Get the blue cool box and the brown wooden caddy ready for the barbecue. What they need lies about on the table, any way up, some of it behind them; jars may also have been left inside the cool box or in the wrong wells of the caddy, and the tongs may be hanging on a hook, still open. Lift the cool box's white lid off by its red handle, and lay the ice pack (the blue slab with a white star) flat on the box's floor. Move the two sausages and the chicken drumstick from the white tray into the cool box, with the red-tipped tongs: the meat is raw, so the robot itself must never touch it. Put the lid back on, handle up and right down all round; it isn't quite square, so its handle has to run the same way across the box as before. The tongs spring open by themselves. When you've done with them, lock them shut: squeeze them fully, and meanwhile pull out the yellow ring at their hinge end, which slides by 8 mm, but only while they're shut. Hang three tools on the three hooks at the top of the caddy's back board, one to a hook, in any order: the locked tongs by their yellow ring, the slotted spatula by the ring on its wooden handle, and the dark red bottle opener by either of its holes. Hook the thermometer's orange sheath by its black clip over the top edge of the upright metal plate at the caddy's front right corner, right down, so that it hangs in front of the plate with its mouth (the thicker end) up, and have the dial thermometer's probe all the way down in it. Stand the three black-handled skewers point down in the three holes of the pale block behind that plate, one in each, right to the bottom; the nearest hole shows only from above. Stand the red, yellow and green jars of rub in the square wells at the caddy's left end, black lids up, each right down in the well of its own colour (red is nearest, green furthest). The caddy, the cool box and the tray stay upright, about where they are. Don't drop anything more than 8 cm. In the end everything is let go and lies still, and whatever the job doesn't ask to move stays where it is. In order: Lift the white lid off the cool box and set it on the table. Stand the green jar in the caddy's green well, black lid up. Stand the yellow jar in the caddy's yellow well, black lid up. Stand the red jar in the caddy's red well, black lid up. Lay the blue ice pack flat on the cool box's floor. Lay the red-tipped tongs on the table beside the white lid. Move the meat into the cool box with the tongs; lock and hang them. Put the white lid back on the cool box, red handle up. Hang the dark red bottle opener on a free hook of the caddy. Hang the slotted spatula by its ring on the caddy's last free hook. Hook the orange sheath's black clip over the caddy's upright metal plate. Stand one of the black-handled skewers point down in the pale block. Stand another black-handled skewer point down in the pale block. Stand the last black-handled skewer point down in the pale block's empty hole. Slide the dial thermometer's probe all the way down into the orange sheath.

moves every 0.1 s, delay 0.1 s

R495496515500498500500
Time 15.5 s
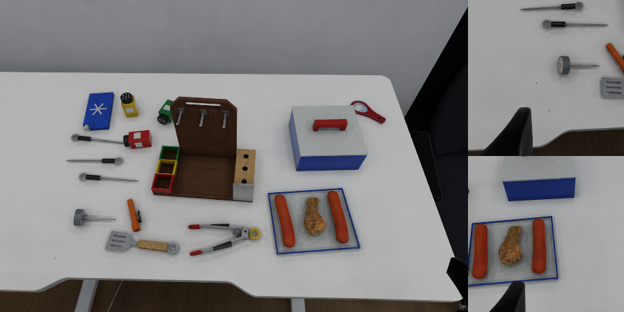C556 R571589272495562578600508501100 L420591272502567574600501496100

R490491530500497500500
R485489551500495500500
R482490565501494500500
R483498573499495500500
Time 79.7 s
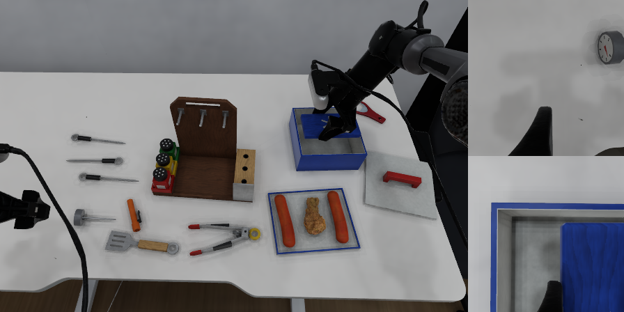C556 R548641363465594499497500600063 L412624304502594534600499496079

hold
R499505500
R499510500501501500490
R499513500
R499517499
R497523498
R496530496
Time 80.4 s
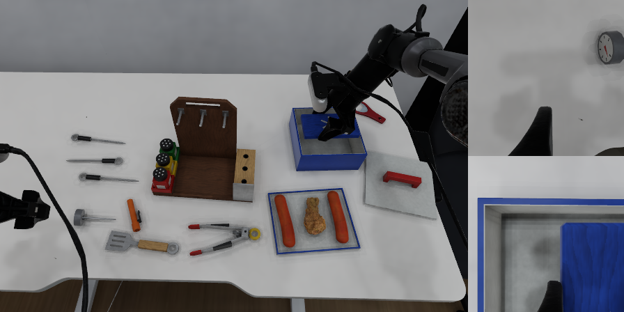C556 R548643365466594502498498600063 L412624304502594534600499496079

R496534495
R496534495
R496529496
R496524496
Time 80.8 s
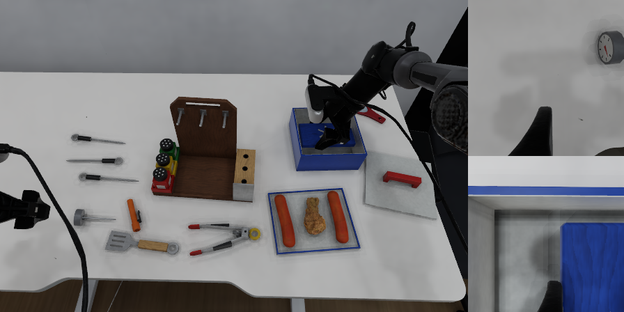C556 R548652364466594501498498600063 L412624304502594534600499496079

R496516495
R496510495
R496507495
R496506495
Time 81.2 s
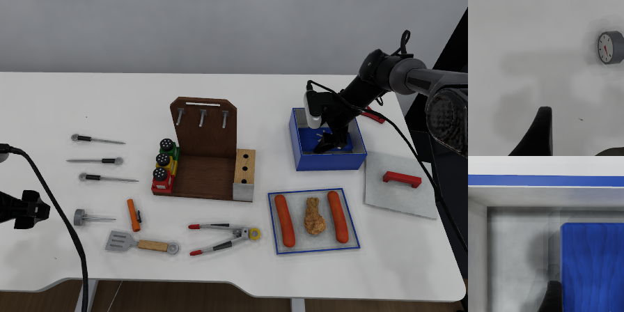C556 R548655365466594502498498600063 L412624304502594534600499496079

R496506495
R497506495
R498504496
R499502498
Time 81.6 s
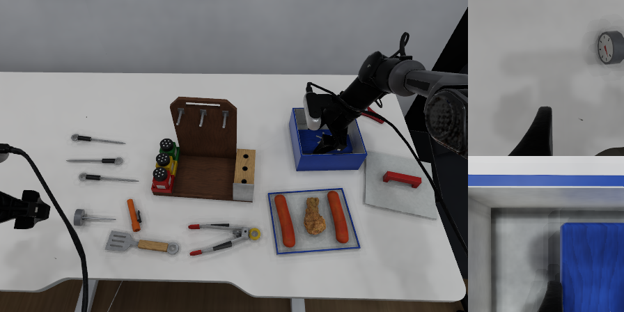C556 R548657364465594500499499600063 L412624304502594534600499496079

hold
hold
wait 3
R500500500500499500514
R500500501500499500509
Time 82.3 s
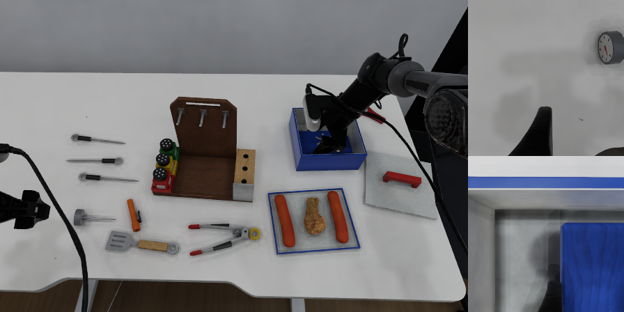C556 R548657363465594500498499600064 L412624304502594534600499496079

R500500501500500500506
hold
hold
hold
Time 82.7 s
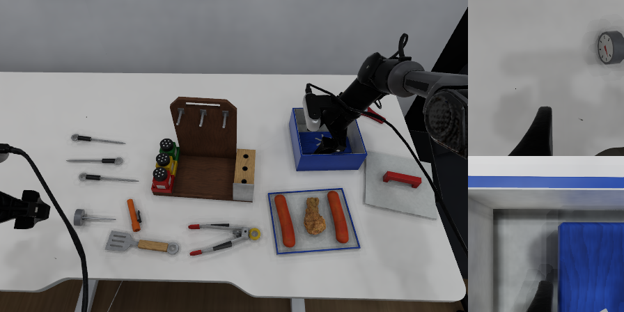C556 R548657364465594500498499600072 L412624304502594534600499496079

R505490500
R510479500
R503459496498503500500
R497441494497506501500
R479436486493513503500
R463440477490517504500
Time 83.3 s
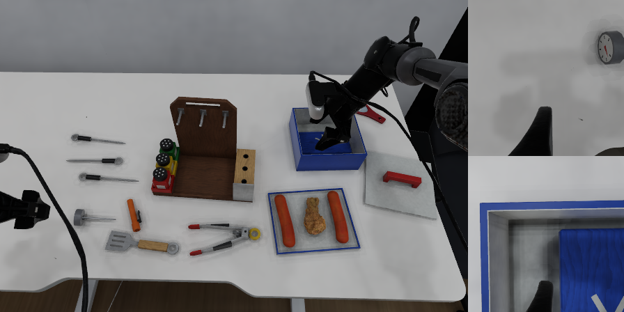C556 R547645363464593499502502600072 L412624304502594534600499496079

R450455464488515501500
R443467454486511498500
R444482446488503492500
R449492441490497487500
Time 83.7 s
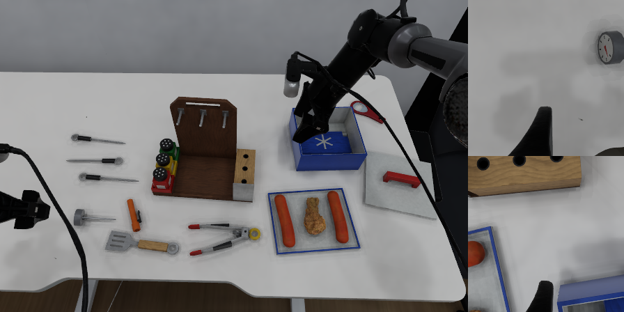C556 R530631353463593494517514598072 L412624304502594534600499496079

R456501438495490482500
R461506436498486479500
R463510437502485478500
R464511438505485477500
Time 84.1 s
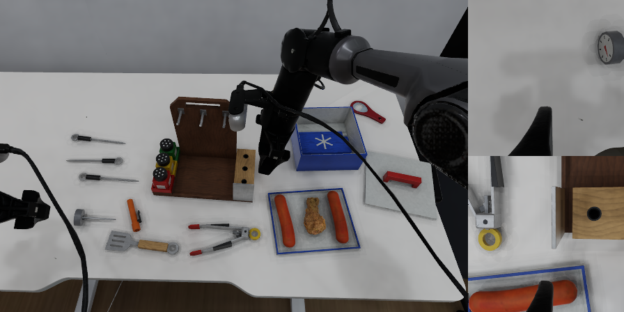C556 R512632333483597484508518598072 L412624304502594534600499496079

R462514442509486479500
R460517447512487481500
R463522454514489485500
R467527460514492488500
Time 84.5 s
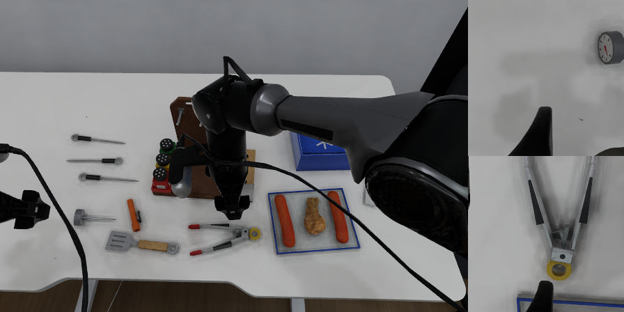C556 R497636313508599490493510599072 L412624304502594534600499496079

R481529478510495493500
R494529491507498497500
R502520501504500499500
R504510505
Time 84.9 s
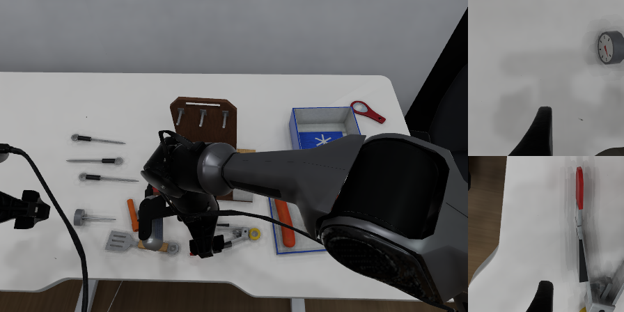C556 R490645303517599500486502599072 L412624304502594534600499496079

R503504505
R503502504
R503502504
R503502504
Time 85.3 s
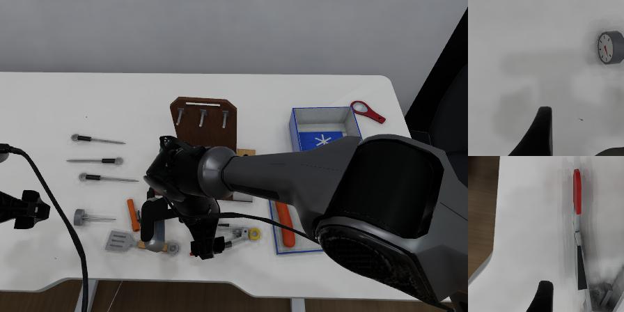C556 R490646304517599501487501599072 L412624304502594534600499496079

R503501503
R502501502
R501501501
hold
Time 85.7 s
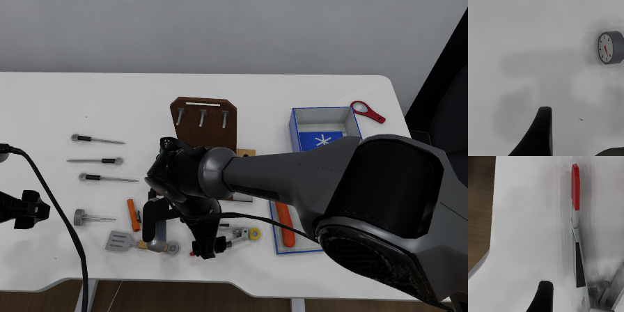C556 R490647304517598502486500599072 L412624304502594534600499496079

hold
R503513504
R505526506
R506532505
R506531504
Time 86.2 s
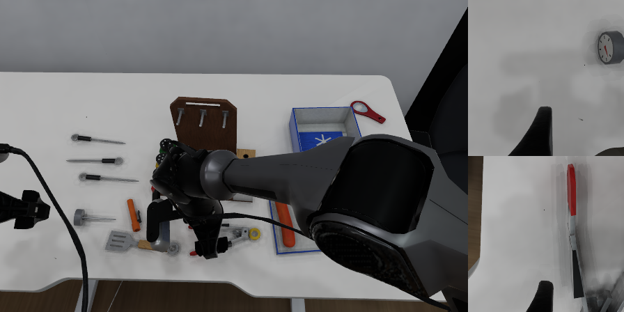C556 R491651305517598502487500599072 L412624304502594534600499496079

R503524502
R502518502
R500510501
R500504500
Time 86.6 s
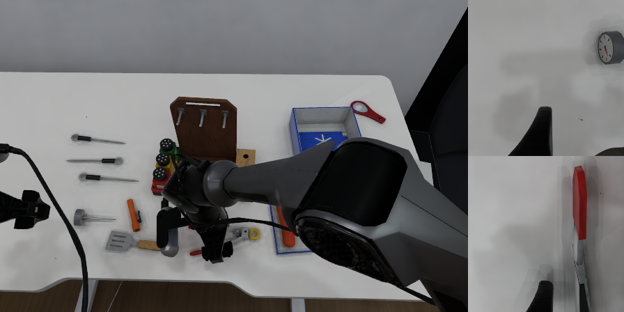C556 R493660306517598502487500599072 L412624304502594534600499496079

hold
hold
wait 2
R500500500500500500461
R500500500500500500461
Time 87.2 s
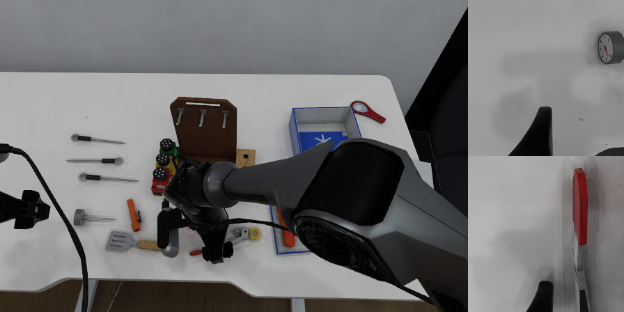C556 R493660306517598502487500599064 L412624304502594534600499496079

R500500499500500500476
R500500499500500500494
hold
hold
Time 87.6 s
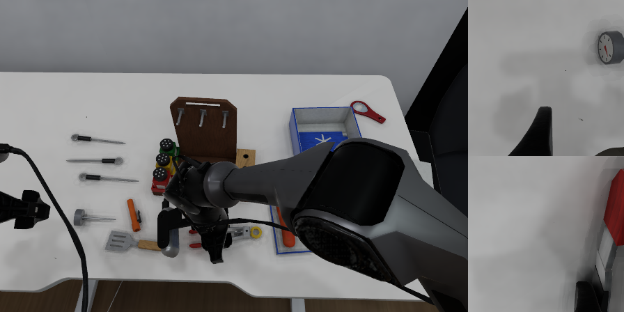C556 R493660306517598502487500599035 L412624304502594534600499496079

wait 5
R500489499
R500478499
R512464506
R523452514500502500500
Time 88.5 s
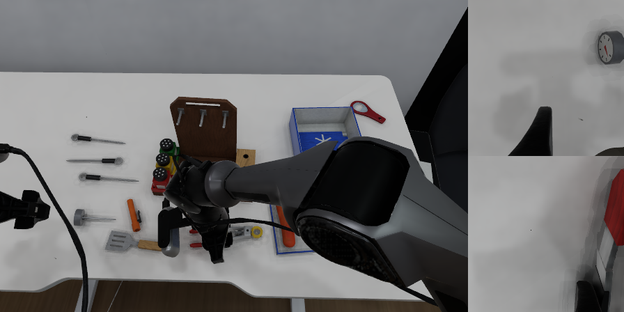C556 R494658306517598503487500599034 L412624304502594534600499496079

R544457521500503500500
R561465525501504499500
R572475521501503499500
R573480518501502500500
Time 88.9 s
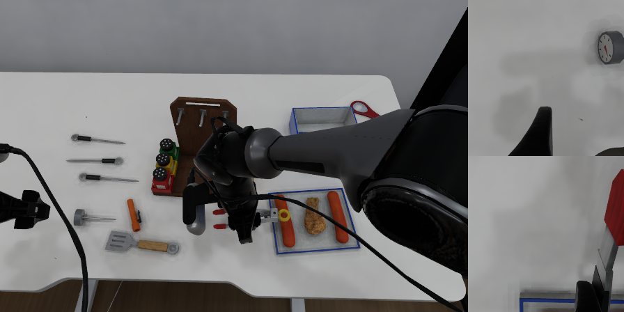C556 R509646310519598501491501600034 L412624304502594534600499496079

R573484513502502501500
R573486509
R574491504502502500500
R574495502
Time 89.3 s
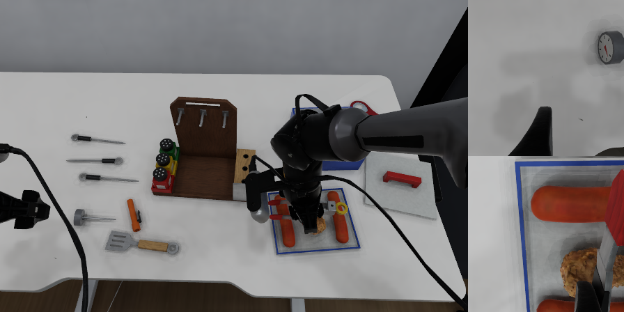C556 R536641312519598500496501600034 L412624304502594534600499496079

R574501500502502500500
R574505500502502501500
R573511500502502501500
R572515501502502501500
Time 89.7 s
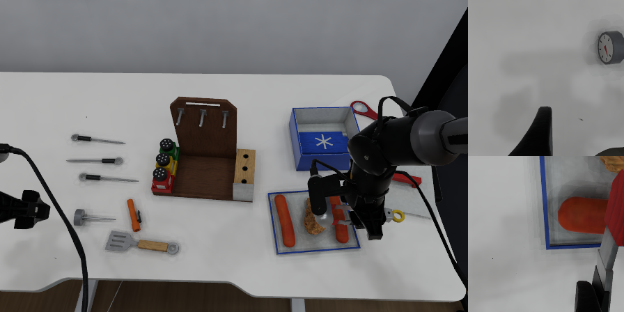C556 R561643309519598498501502600034 L412624304502594534600499496079

R564520499502502500500
R557524497501501500500
R535528498
R517529500
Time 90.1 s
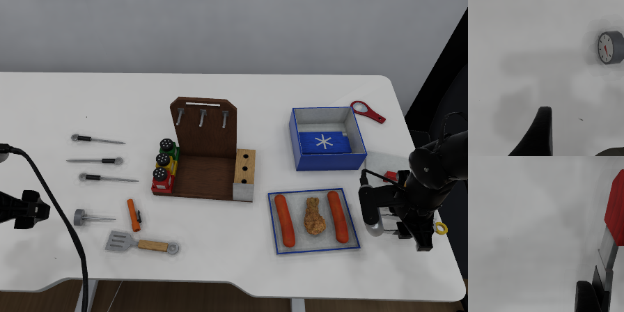C556 R582650306518598498506501600034 L412624304502594534600499496079

R505523502
R500516503
R500514503
R500515502
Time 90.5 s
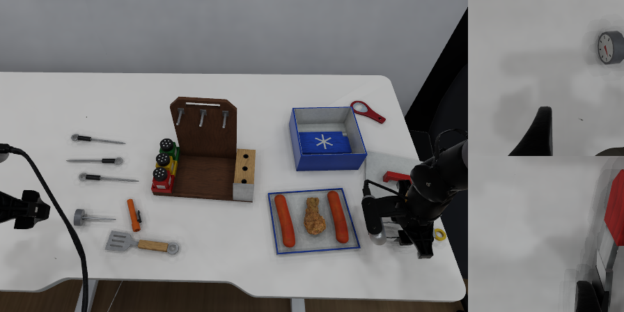C556 R584657306518598499504501600034 L412624304502594534600499496079

R500511502
R499505503
R499502502
R500501502
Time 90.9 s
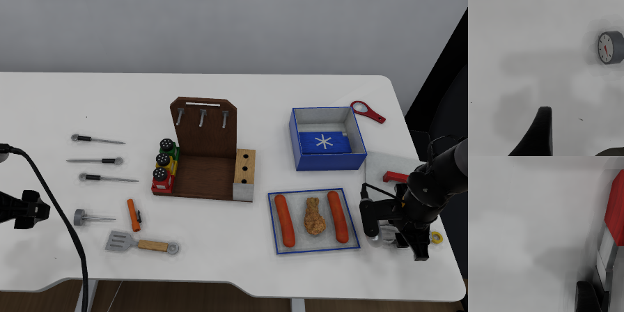C556 R584660306518598499505500600034 L412624304502594534600499496079

hold
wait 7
R500501501500499501531
R500501501500499501531
R499500501501500501517
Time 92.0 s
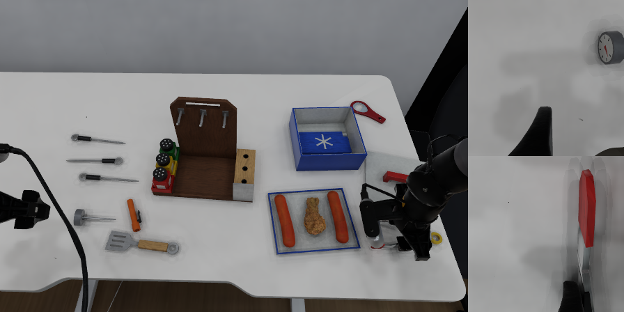C556 R585660306518598498503501600055 L412624304502594534600499496079

R499501502
R499501502
R498501501
R498501502
R496490501
R494479501
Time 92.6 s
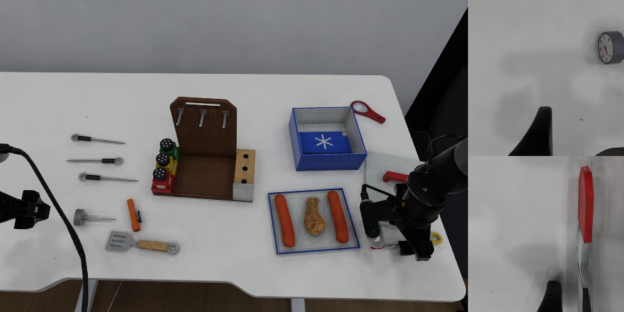C556 R585660306518598498503502600064 L412624304502594534600499496079

R498467499500509501500
R502458497499517501500
R506466492498528501500
R509476488497535502500
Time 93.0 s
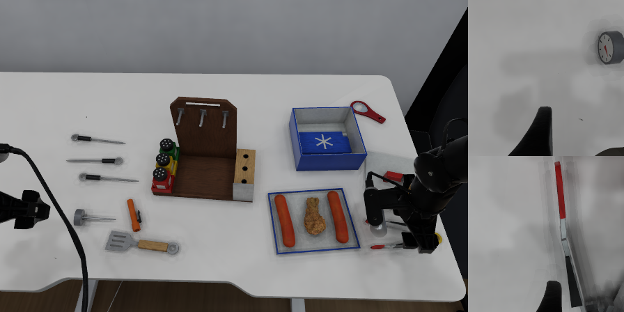C556 R584651307517598497513501599064 L412624304502594534600499496079

R510485486497540502500
R509487487497542503500
R507488488497543503500
R506489489497543503500
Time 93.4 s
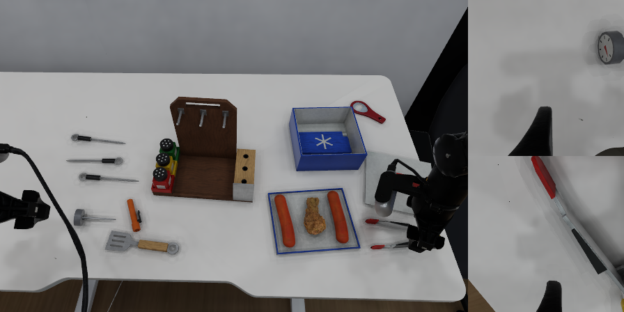C556 R587648303512598486552505585064 L412624304502594534600499496079

R504490489496543503500
R503490490495543503500
R501491490495543503500
R499493491494542504500
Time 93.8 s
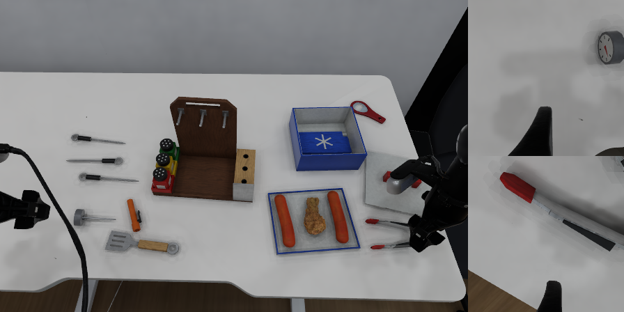C556 R589645301502598479585509552064 L412624304502594534600499496079

R498495491493542504507
R497495493492542505507
R496496495492542505500
R495496496492542505500
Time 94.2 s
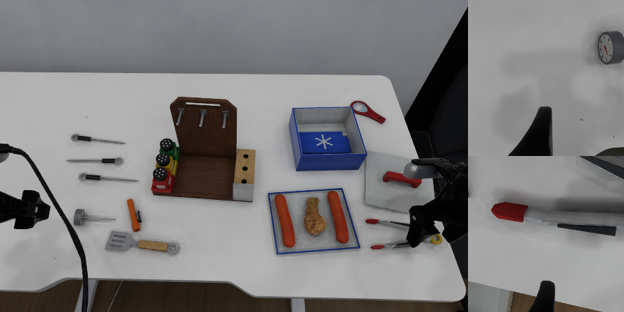C556 R589645299488596475599514509070 L412624304502594534600499496079

R495497498491542506500
R495498499491542506500
R496499501491541507500
R496499503490541507500
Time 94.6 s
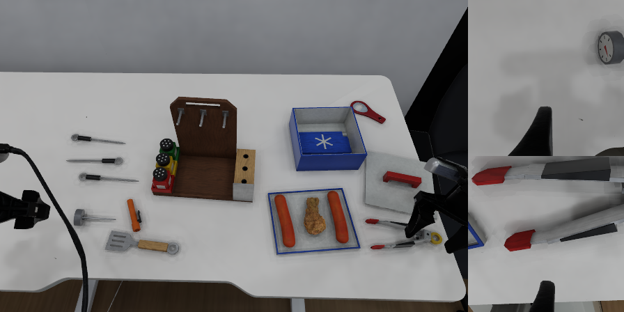C556 R588645299472593475591517463070 L412624304502594534600499496079

R496500505490541507500
R497500506489541508500
R498500507489541508500
R499500508488540509500
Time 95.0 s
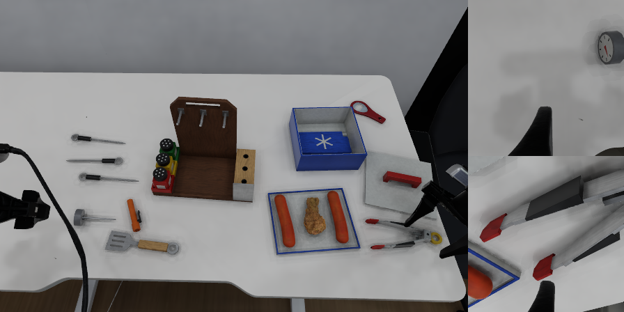C556 R588647300457588481564516425070 L412624304502594534600499496079

R500500510488540509500
R501500511488540510500
R503500512488540511500
R505499513488539511500
